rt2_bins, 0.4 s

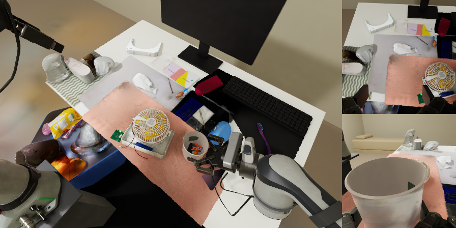R 443 -70 76, -17 93 -32, 98 17 -1, 83. L 351 365 409, 51 0 -86, 2 -100 1, 88. Camera 208 -137 715, 42 30 -86, 58 -81 0

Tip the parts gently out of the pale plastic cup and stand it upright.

0 128 129 128 128 128 128 64 128 128 128 128 128 128 1
